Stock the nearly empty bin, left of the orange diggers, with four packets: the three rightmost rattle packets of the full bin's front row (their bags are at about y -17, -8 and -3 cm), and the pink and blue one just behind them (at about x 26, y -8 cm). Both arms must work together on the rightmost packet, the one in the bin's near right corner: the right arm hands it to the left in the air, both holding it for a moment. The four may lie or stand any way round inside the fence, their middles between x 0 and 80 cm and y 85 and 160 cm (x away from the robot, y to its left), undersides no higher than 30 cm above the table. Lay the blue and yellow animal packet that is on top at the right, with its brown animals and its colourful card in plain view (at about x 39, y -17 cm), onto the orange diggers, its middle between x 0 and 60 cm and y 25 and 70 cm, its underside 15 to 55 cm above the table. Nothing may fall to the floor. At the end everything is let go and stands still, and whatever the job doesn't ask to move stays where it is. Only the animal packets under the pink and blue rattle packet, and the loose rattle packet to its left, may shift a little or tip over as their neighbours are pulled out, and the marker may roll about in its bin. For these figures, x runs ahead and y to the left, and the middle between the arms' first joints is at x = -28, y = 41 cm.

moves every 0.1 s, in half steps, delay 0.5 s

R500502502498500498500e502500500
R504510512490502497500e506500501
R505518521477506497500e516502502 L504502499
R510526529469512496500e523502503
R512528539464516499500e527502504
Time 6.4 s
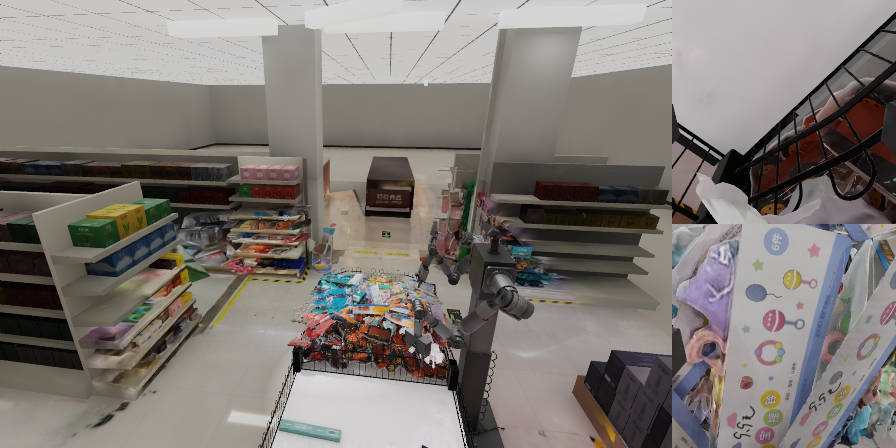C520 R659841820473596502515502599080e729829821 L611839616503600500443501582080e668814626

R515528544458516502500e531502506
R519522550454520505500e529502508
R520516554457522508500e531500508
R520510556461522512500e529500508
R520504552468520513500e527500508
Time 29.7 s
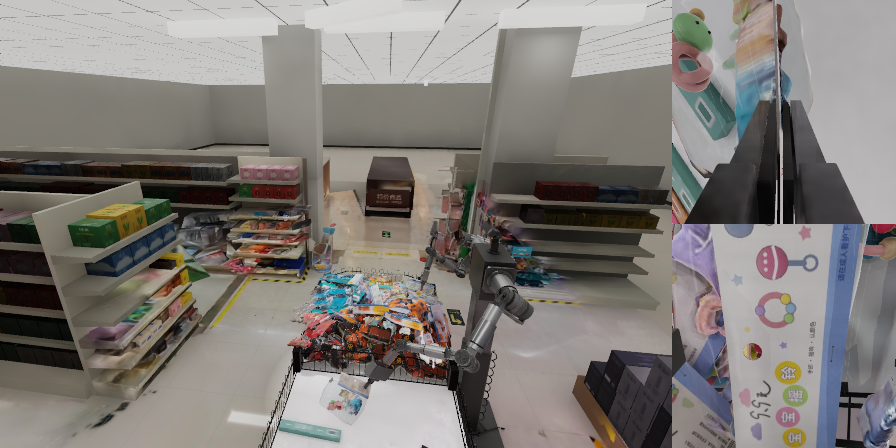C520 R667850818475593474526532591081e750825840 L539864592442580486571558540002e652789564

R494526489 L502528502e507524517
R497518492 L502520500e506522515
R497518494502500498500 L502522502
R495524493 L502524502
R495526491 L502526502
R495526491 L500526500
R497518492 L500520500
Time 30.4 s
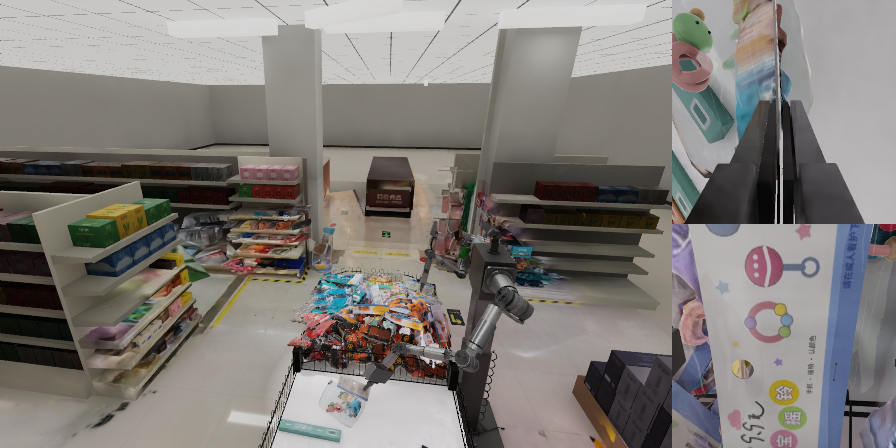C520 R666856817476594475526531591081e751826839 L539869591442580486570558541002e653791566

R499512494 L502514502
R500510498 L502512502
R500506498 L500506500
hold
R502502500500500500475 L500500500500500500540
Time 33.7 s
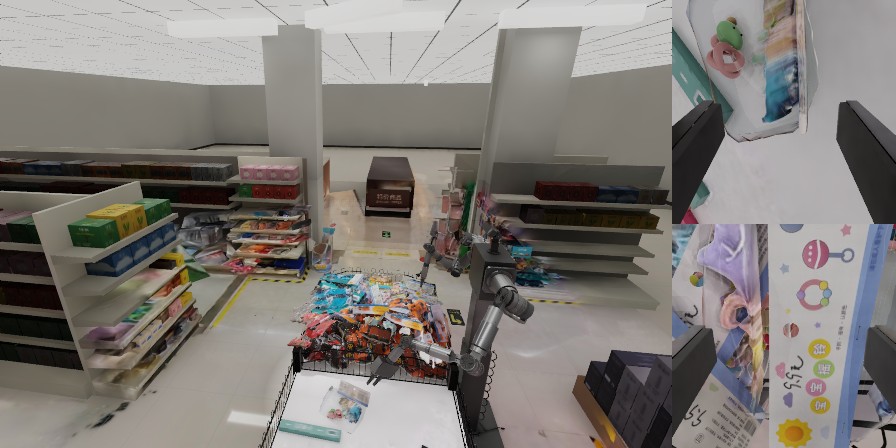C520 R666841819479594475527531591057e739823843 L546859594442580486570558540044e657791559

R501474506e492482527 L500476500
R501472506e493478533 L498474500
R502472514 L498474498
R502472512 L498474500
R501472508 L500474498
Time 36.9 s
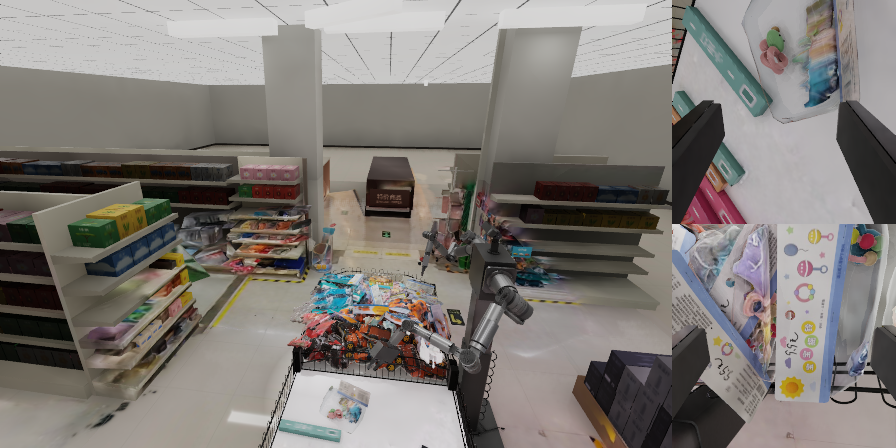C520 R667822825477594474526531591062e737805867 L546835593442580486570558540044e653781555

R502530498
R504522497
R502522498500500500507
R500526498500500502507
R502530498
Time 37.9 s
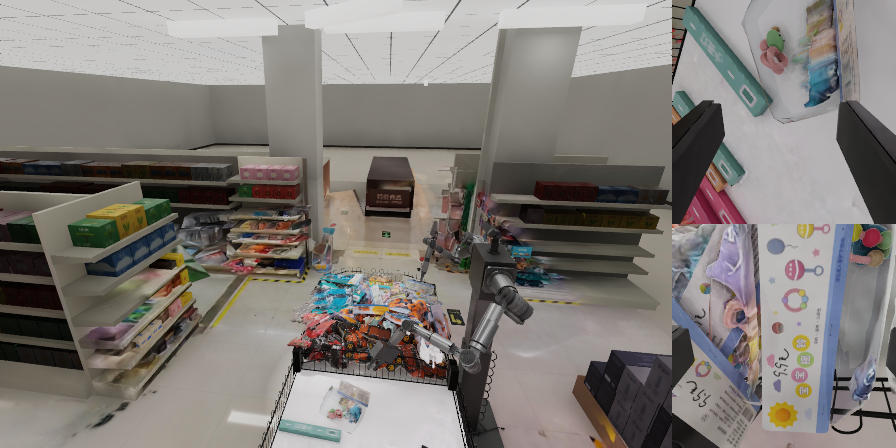C520 R666836824475593475527532591074e747808865 L546835593442580486570558540044e653781555

R500512498498502500506
R500514498498502500506
R502516500
R500516498
R500514498
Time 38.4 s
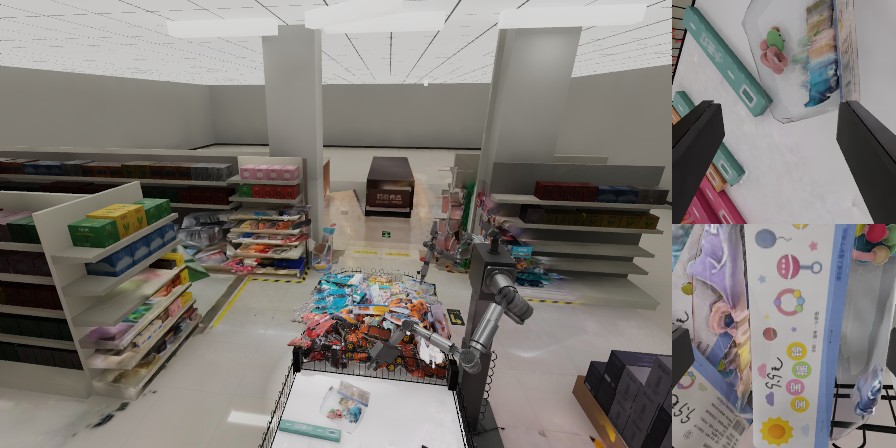C520 R666842823475593474527532591076e751810864 L546835593442580486570558540044e653781555

R502512498
R502510498
R500510500
R500508500
R500508498
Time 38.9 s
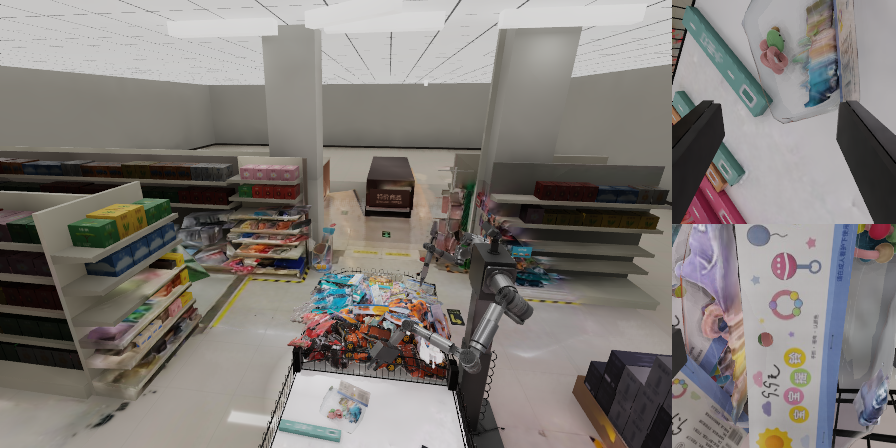C520 R666845823475593474528533590080e752810863 L546835593442580486570558540044e653781555

R500508498
R502506498
R500506500
R500506500
R500504500
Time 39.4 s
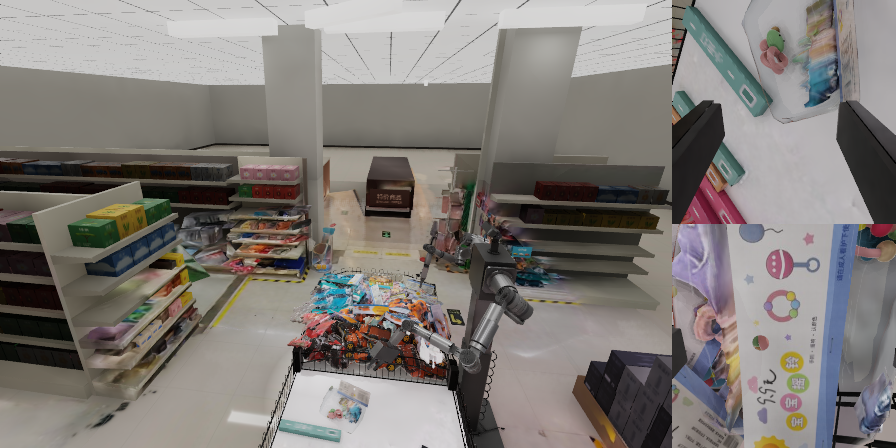C520 R666847823475593474528533590080e754811862 L546835593442580486570558540044e653781555

R500504498
R500506498
R500506500
R500504500500500502500
R500504498
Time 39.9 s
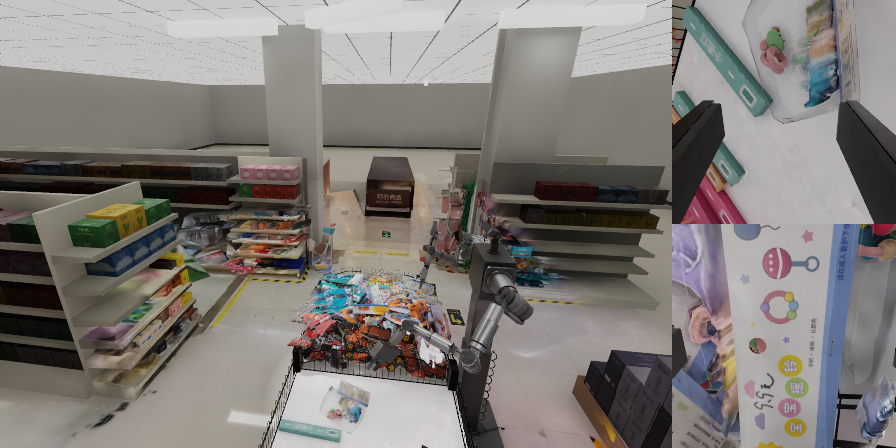C520 R666849823475593474528533590080e754811862 L546834593442580486570558540044e653781555

R502506500
R502506500
R500504500
hold
hold
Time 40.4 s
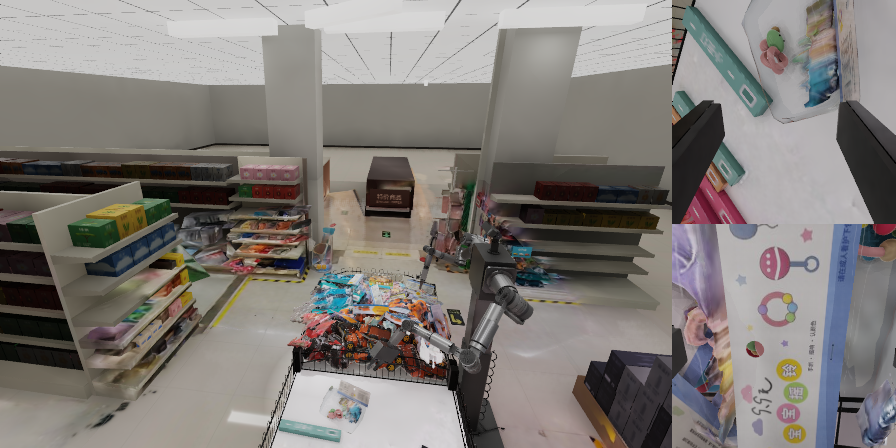C520 R666850823474593474528533590080e755811862 L546834593442580486570558540044e653781555

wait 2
R497512496
R495522493502500498500
R494526489501500496500
R494526487501500496500
R495518491
R495518493
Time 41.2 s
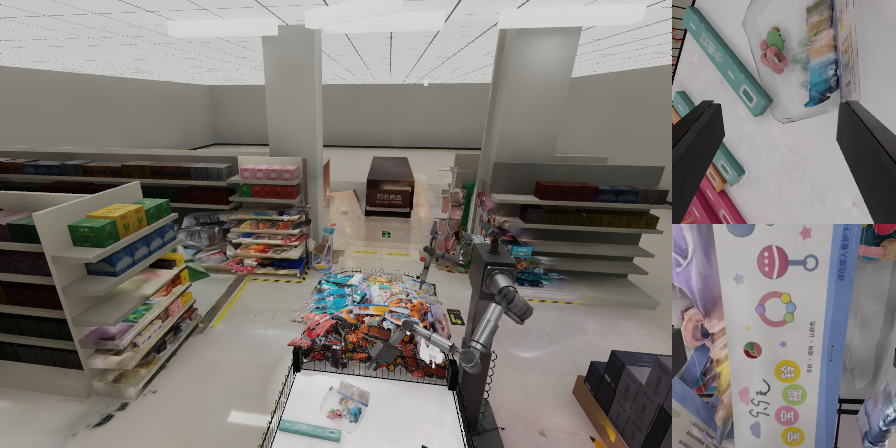C520 R665852823474593474527533591080e755812861 L546834593442580486570558540044e653781555

R495524493
R495526491500500498500
R495526491
R495520493
R497514496
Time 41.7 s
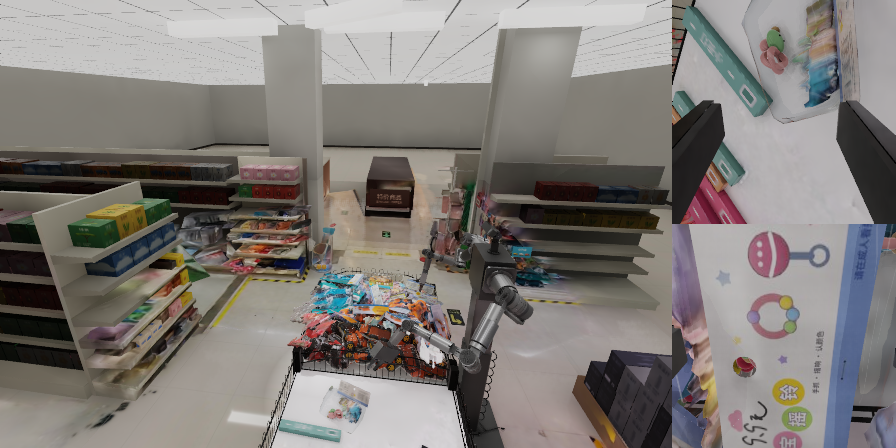C520 R664859820476594476528531591080e754815858 L546834593442580486570558540044e653781555

R498508498
R500504498
hold
R500502500500500498476
R500502500500500498476
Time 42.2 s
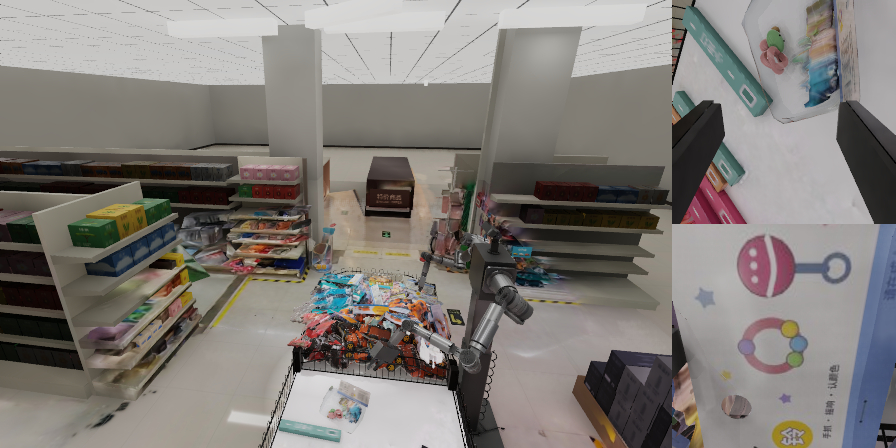C520 R662864819477594476529530591080e753816856 L546834593442580486570558540044e653781555

R500500500500500500483
R502500500500500500485
R502502500500500500485
R500502500500500500485
R502490502
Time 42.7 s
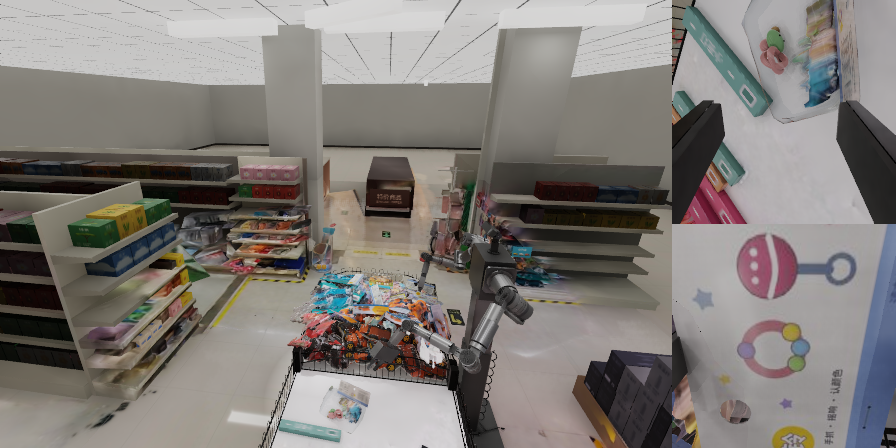C520 R662864819477594475528531591071e753816856 L546834593442580486570558540044e653781555

R503476504
R499472504
R497472505
R499472506
R499472506
R499472504
R499472504
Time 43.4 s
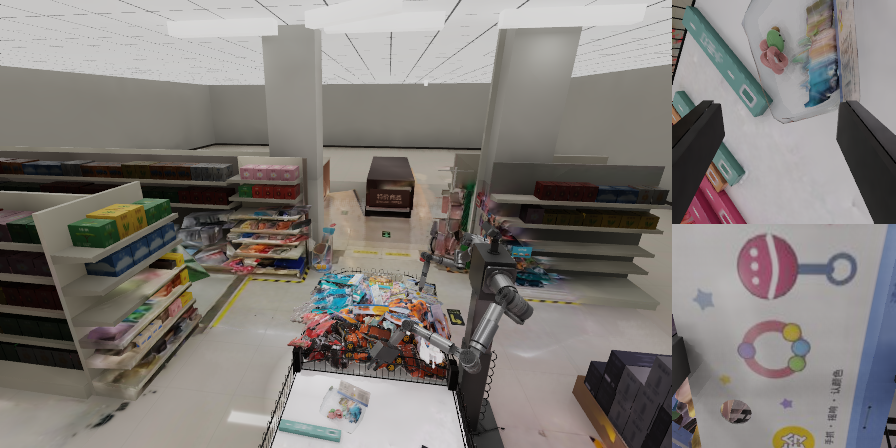C520 R663861818478594475529530591071e752816857 L546834593442580486570558540044e653781555

R499472506
R499472508
R501472508
R501470506
R499472506
